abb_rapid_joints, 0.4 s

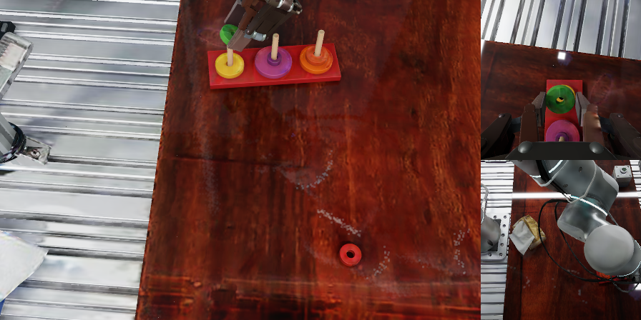R joints -24 -33 18 116 24 82 -43, 631 -160 83, 46 15 -88, 19 -98 -6, 35. Camera 595 264 557, 3 -45 -89, -100 -8 1
MoveAbsJ [-23.5,-33.3,18.1,115.6,23.6,82.4,-42.7], vmax, fine, tool0;
g_MoveTo 34.8;

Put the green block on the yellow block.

MoveAbsJ [-23.0,-33.9,17.8,115.2,23.4,82.7,-42.4], vmax, fine, tool0;
g_MoveTo 0.0;
